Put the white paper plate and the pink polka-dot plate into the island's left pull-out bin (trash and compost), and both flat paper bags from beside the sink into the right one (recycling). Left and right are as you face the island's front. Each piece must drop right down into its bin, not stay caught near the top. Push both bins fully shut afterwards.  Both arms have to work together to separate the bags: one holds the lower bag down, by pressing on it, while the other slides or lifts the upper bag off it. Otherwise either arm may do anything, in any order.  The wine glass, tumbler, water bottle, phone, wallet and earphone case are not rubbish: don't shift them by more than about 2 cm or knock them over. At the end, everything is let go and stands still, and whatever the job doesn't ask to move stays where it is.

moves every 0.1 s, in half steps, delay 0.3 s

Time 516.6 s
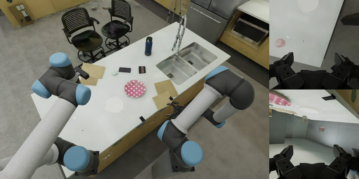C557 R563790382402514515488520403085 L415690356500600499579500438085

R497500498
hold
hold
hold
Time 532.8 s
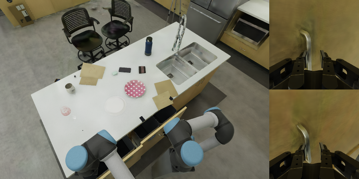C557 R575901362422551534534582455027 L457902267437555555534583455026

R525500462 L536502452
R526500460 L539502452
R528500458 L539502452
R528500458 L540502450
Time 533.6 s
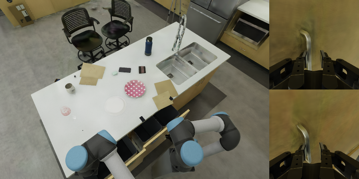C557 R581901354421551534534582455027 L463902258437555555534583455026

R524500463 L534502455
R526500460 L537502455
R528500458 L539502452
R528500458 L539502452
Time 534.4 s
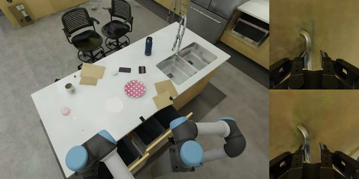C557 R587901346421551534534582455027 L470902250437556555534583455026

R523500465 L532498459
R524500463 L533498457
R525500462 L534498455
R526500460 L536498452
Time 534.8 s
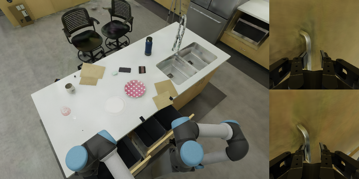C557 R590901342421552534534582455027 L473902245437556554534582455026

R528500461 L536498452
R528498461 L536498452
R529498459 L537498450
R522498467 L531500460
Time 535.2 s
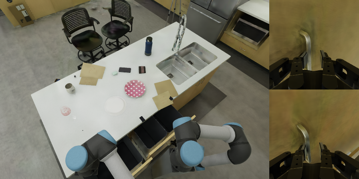C557 R593901338422552534534582455027 L476902241437556555534583455026

R520500470 L531500460
R518500473 L531500460
R518500476 L529500464
R518498476 L525500466
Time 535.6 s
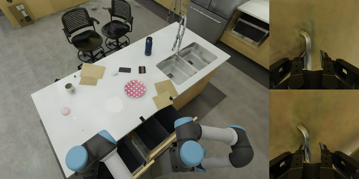C557 R596901334421552534534582455027 L480902236437556555534582455026

R521486475 L526484467
R524474475 L526470467
R545444468 L540434457
R566416462 L555404445
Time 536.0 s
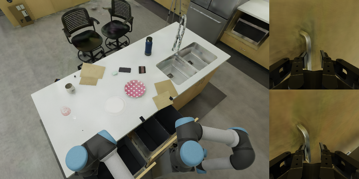C557 R598901332421552534534582455027 L483902232438556554534582454026

R564382465 L552366450
R556356470 L543340457
R541338477 L531322468
R524370485 L519358479
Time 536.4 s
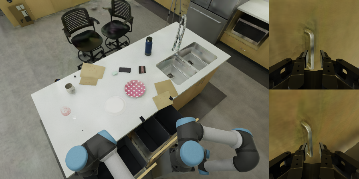C557 R603896328422552534535582455027 L487896228438556554534582454026

R518364488 L514352486
R514358490 L512348486
R514344490 L512332486
R513364492 L509364489
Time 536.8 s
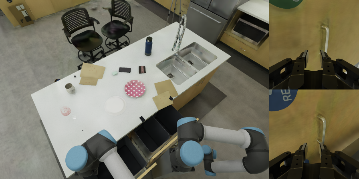C557 R608879325422552534535582455027 L492878223438556554534582454026

R509392494 L506402494
R506422494 L502442497
R503444495 L501468498
R502458497 L500484500
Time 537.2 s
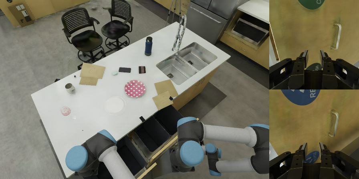C557 R610863325422552534535582455027 L493860221438556554534582454026

R502466497 L500490500
R501470496 L500494500
R499474497
R499476497
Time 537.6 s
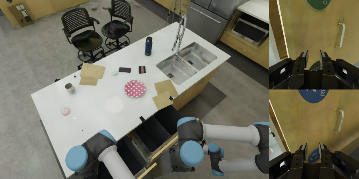C557 R611856324422552534535582455027 L493855221438556554534582454026

R499478497
R499480497
R499482497
R499482497
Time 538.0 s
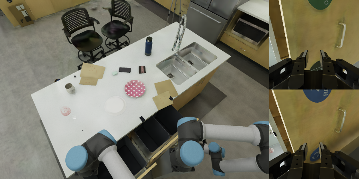C557 R611853324422552534535582455027 L493854221438556554534582454026

R499484497
R499484497
R499486497
R499486497
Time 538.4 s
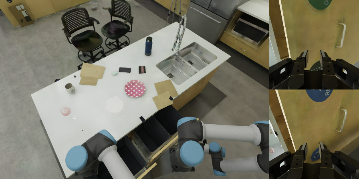C557 R611851324422552534535582455027 L493854221438556554534582454026

R499486497
R499486497
R499486497
R499488497
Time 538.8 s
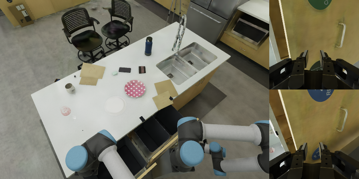C557 R612850324422552534535582455027 L493854221438556554534582454026

R499488497
R499488497
R499488497
R499488497
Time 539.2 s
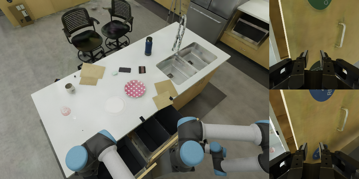C557 R612849324422552534535582455027 L493854221438556554534582454026

R499490497
R498492499
R498494499
R498494499
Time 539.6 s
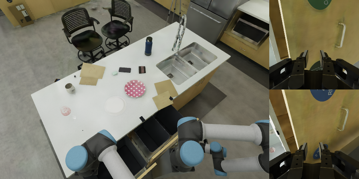C557 R612848324422552534535582455027 L493855221438556554534582454026

R498496499
hold
hold
hold
hold
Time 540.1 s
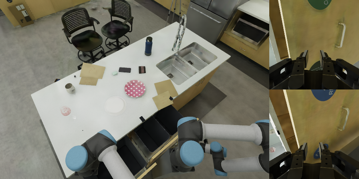C557 R612847324421552534535582455027 L493855221438556554534582454026

hold
L503492507
L508468527502502497500
L515432558506506494500
L523390596509510489500
L527346637512514486500
L524310679514518483500
L517342648512514486500
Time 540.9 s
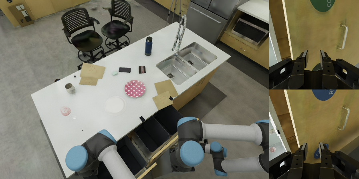C557 R612847324421552534535582455027 L494852224439556556534582455026

L507326675513516484500
L493312699517518482500
L490348664512514486500
L477332691515516484500
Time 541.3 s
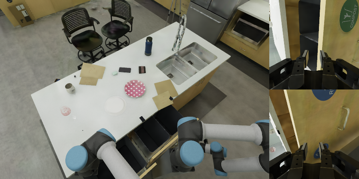C557 R612847324421552534535582455027 L496833242446556562536583457026

L462326707515518484500
L465362666513514487500
L452356682514516486500
L442362682516516487500
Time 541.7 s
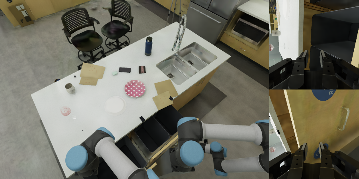C557 R612847324421552534535582455027 L495813263454556569539583459026

L435366682516516487500
L435382668515514488500
L445410631511510491500
L462440587507506493500
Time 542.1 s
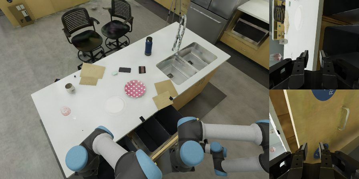C557 R612847324421552534535582455027 L490796285462553575541583462026

L476464551503504495500
L488480526
L494490513
L498494506
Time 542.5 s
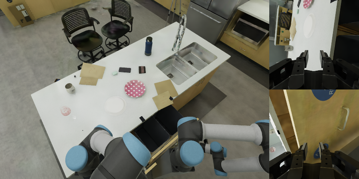C557 R612847324421552534535582455027 L483784302467551580542583464026

L499496504
hold
hold
hold
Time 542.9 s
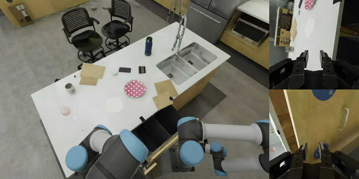C557 R612847324421552534535582455027 L482782304468551580542583464026

hold
L501504498499498502500
L507512500492492504500
L515522503482486505500
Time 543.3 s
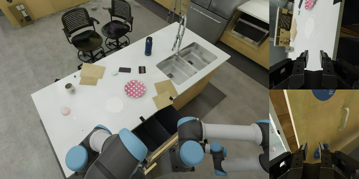C557 R612847324421552534535582455027 L482782305469551580543583464026

L529536507471478507500
L543548514458470509500
L561556528448464506500
L579560547438460503500
L597560574431458495500
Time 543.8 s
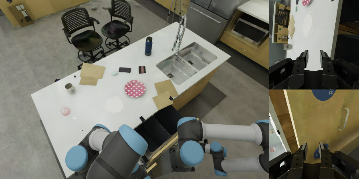C557 R612847324421552534535582455027 L484784305464555575543581461026

L611556604428460486500
L619548639429464477500
L618536674433468468500
L609524706438472459500
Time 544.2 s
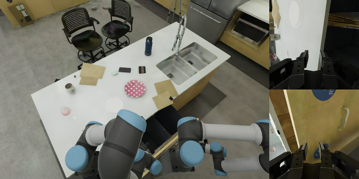C557 R612847324421552534535582455027 L492791310452570553549571450026

L591512733449476454500
L569502747458482451500
L545498693472488462500
L527492688481490463500
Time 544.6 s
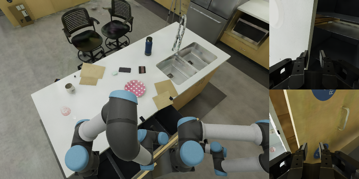C557 R612847324421552534535582455027 L506795328456587523564549441026

L511490672488492468500
L504488658490494472500
L498490626494496477500
L499494585495498485500
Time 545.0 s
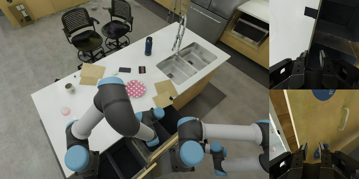C557 R612847324421552534535582455027 L513795354471595508575528440026

L499498549497500491500
L500502526
L501504513
L502506504
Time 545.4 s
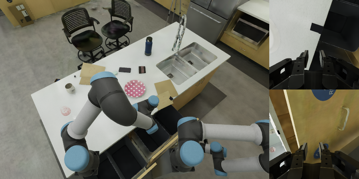C557 R612847324421552534535582455027 L513793370481598505579518441026

L503506502
L503506499
L503504499
hold
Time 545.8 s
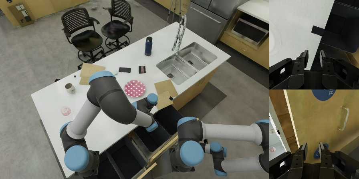C557 R612847324421552534535582455027 L513793372482598504579517441026

hold
hold
hold
L507502504
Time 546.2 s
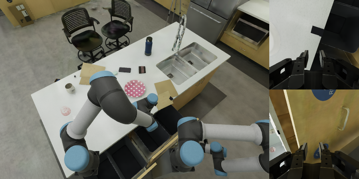C557 R612847324421552534535582455027 L513794372482598504579516441026

L528508519499506497500
L561518542497512493500
L597530571496520488500
L631544603494530484500
L658556631494538480500
L674566653497544476500
L682574671498550474500
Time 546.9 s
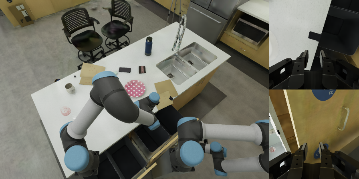C557 R612847324421552534535582455027 L520796376485599504577514437026

L639560635499540480500
L634564641500542478500
L627568646501544477500
L626574655504546476500
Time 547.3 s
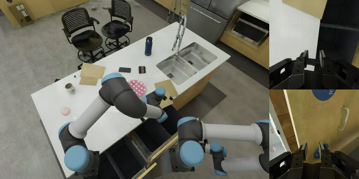C557 R612847324421552534535582455027 L540803393495600503566506425026

L618576659507548476500
L602572651508548477500
L582566633509542479500
L560554609509536482500
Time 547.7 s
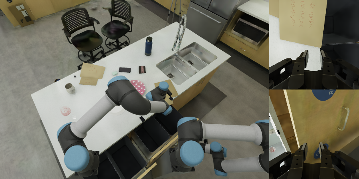C557 R612847324421552534535582455027 L556811411506600504551500414026

L541540580506526487500
L524526551504518491500
L512516529503510495500
L505510515
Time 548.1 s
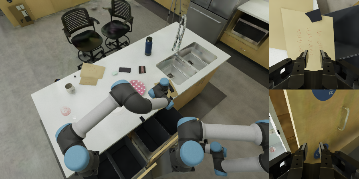C557 R612847324421552534535582455027 L568819427515599505535500406026

L500506507
L499504504
hold
hold
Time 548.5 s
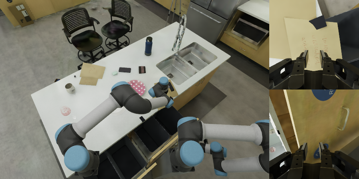C557 R612847324421552534535582455027 L570821432519598506529500404026

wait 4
R503498502498498499500
R512494515493492500500
R524486533484484499500
R537474560475474498500
R545460592467466495500
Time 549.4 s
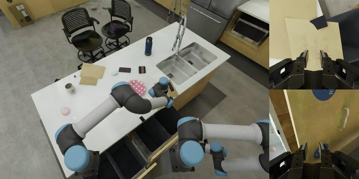C557 R612847324421552533535582455027 L570822432519598506529501404026

R545444628461458491500
R535426662457454486500
R515410692457450481500
R490396711458452477500
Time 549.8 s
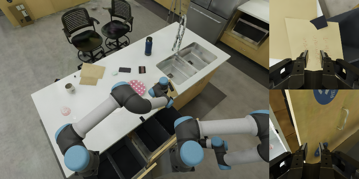C557 R615845330419554521539578451027 L570822432519598506529501404026

R463388715463454476500
R442388704468458476500
R434398677474466478500
R440420635482474483500
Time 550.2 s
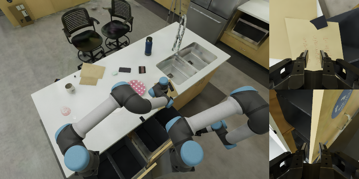C557 R618835350421561494554565447027 L570822432519598506529501404026

R456446588489484488500
R475466553494490491500
R488482528498496496500
R495490516
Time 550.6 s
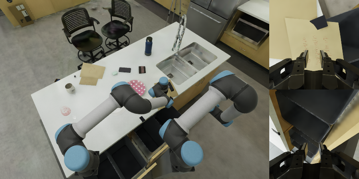C557 R611824372429566475568554450027 L570822432519598506529501404026

R499494509
R501496506
R504496505
R503498502
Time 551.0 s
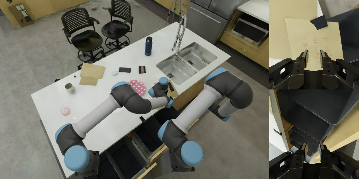C557 R608821376431567472570552451027 L570822432519598506529501404026

hold
hold
hold
R503504509501498498500
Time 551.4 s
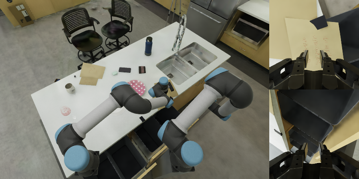C557 R608820377431567472570551451027 L570822432519598506529501404026

R511510534502494494500
R520518575505490489500
R524528624508482481500
R523536676511476476500
R513538724517470471500
R493536764519466467500
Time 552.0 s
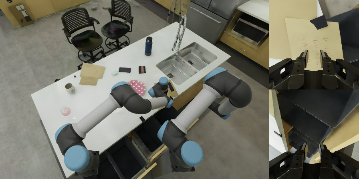C557 R610821381433569472572550453027 L570822432519598506529501404026

R486526714517474475500
R461518733519472474500
R433510746522470474500
R439506694518476481500
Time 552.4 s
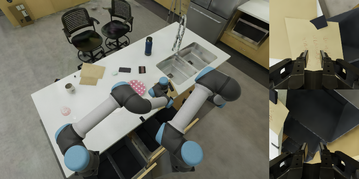C557 R612824406445578470582544464027 L570822432519598506529501404026

R413500711522474478500
R390492715523474479500
R369484720526474479500
R389488669520478484500
